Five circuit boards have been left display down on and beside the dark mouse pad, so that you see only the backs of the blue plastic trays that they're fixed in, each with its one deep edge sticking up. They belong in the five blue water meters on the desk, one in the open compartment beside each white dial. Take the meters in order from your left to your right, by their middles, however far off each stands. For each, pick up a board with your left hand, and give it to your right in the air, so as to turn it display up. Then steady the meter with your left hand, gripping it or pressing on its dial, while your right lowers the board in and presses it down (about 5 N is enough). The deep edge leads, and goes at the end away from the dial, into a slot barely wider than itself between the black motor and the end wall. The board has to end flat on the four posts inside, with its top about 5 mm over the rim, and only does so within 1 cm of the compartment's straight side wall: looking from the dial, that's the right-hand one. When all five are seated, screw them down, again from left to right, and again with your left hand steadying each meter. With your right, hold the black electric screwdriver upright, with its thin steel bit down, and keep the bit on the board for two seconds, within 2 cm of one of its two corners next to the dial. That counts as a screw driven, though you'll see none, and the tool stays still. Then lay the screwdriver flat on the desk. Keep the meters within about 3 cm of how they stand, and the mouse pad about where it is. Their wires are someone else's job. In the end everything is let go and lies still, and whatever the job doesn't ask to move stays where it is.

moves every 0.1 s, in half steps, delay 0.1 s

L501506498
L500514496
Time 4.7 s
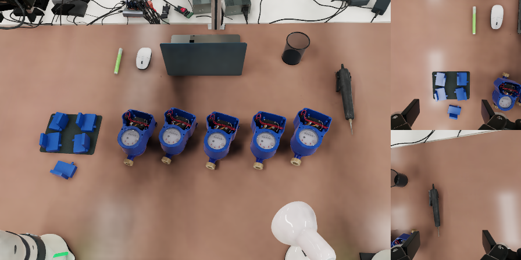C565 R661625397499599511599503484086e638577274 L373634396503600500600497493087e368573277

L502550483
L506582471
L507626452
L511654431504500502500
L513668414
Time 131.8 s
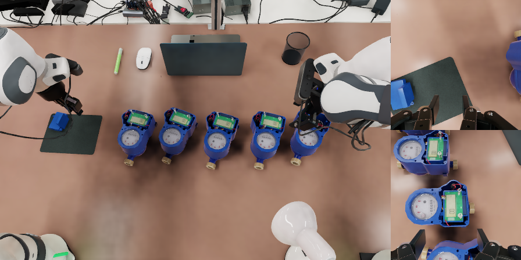C565 R562696353466593510529501596074e622572255 L378706369510600500592491461036e367572272

R497500505 L368502519500468518500
R496498507 L399522517499476515500
R496498507 L442526515499486511500
R497498505 L471522516501492507500
L487506516503496504500
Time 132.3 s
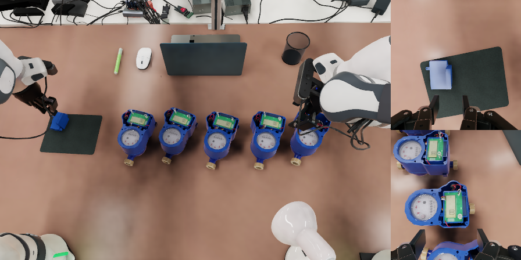C565 R561696354465593510529501596074e622572255 L360711369502600499597498474036e366573275

L492490516
L497480514
L497474514
L498474512
L499476511
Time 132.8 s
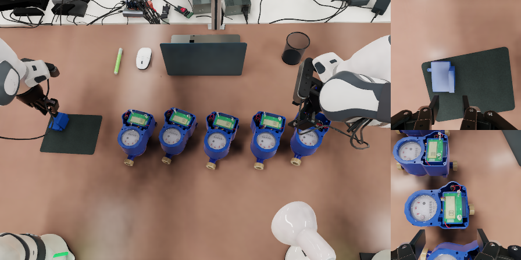C565 R561696354465593510529501596074e622572256 L359713371500600499597499474036e367574278

L498478508
L499482502
L500486496
L502488492
L503492490
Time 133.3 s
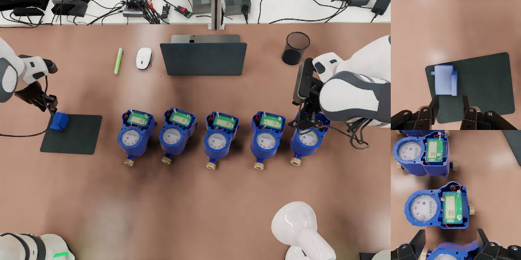C565 R561696354465593510529501596074e622572256 L359711373501600501597500476036e367574278

L504496488
L502500488
L501502489
L501502494
hold
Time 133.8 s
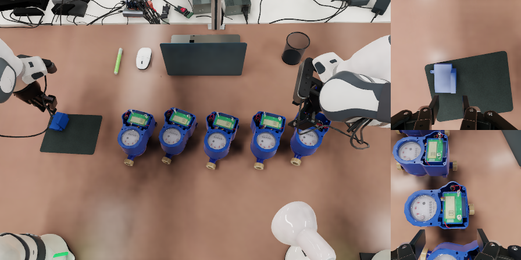C565 R561696354465593510529501596074e622572256 L359710371501600500597499475036e366574277

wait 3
L499504502
L500508504
L499530506
L501552507
L500582513
L500610521
L499616524
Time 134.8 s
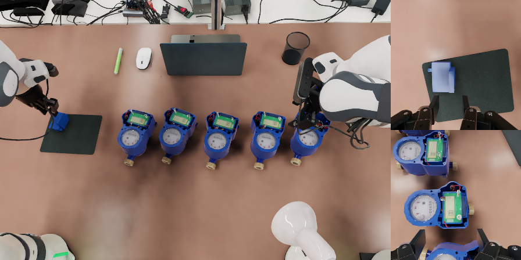C565 R561696354465593510529500596074e622572256 L360716370501600500597499476036e368575280

L496614525
L493588526499502502495
L492560528502502501495
L494536529502500501487
L495522527503500499491
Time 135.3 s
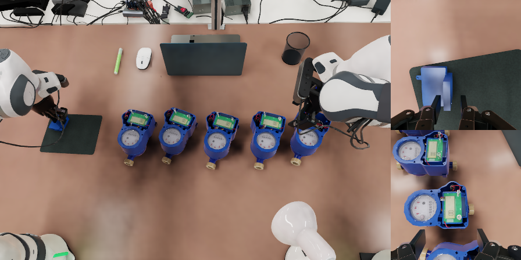C565 R561696354465593510529500596074e622572256 L360729371500600499597500476031e371579290

L494518524503500499485
L493518521503500499493
L494520520503500499488
L495520518503502499494
L495520518503502499488
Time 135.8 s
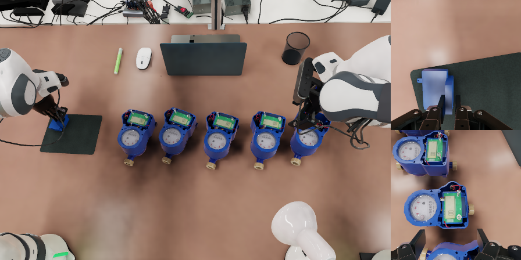C565 R561696354465593510529501596074e622572256 L360729372501600500597499476011e371579291

L495518513500502500494
L498516512502502501494
L498516512501502503494
L498516512
L498516512
L499516511
L499516511
L499516511
L497510510501500503490
L499502511
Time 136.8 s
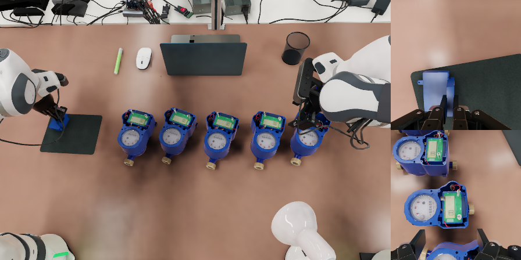C565 R561696354465593510529501596074e622572256 L360729372501600500597499476010e371580292

L499472511
L497442510
L502400505500498500490
L506362497
L534340491500478491490
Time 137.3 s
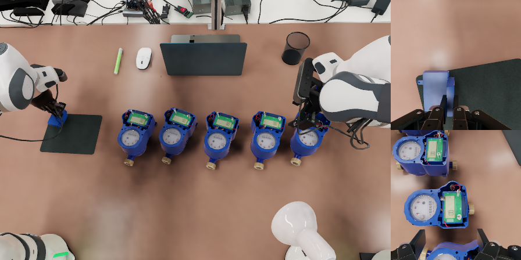C565 R561696354465593510529501596074e622572256 L359722376501600500597499476010e370578287

L559334486502464483490
L597362483499442472490
L624394484496426464490
L645430486491414457490
L653456488486410454490
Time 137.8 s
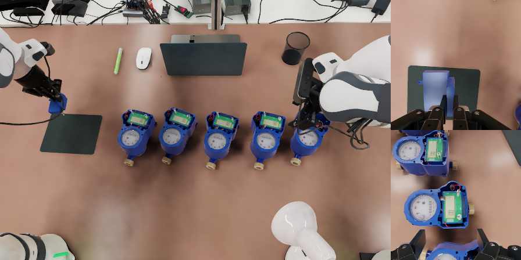C565 R561696354465593510529501596074e622572256 L376698377518598504597481513010e367573273

L656468487479410453490
L653470488473410452490
L651470489469412452490
L649468492465414450490
L648470494459416449490
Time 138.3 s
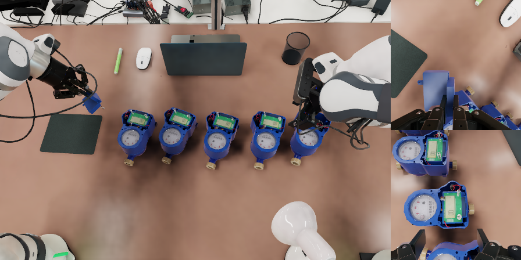C565 R561696354465593510529501596074e622572256 L406693378546588509563460567010e369572272

L647474496455418449490
R497498501501502503500 L646478498447424450490
R496496503500506504500 L647480500443428450490
R483488511496518520500 L648478506439432448490
R469478520492530537500 L651476509436436446490
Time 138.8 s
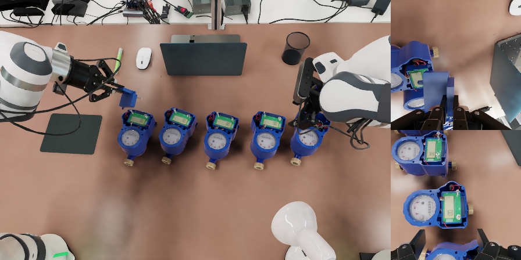C565 R561696354465593511531501595074e622573256 L431689377567573513513471595010e373573274

R453466534485542555500 L653474510431440446490
R442458546481548567500 L652474512428444444490
R432450557473550576500 L654474513424450442490
R423446566468548583500 L654474513422454443490
R419446573463544587500 L651474514420460442490
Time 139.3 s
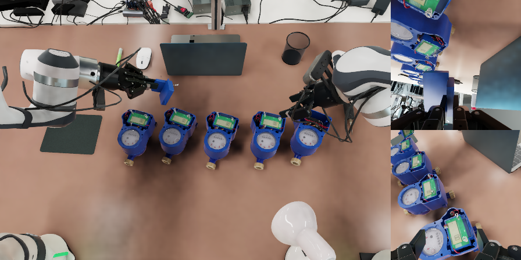C565 R553688359435574516556532576074e623573258 L462684378586548516470524592010e381576282

R419448577460540590500 L653474515418464441490
R423450582455536589500 L654472513416472440490
R426448585453532590500 L654474513415476442490
R429448587450526591500 L653474515414482441490
R429446587445522591500 L653472515414486441490
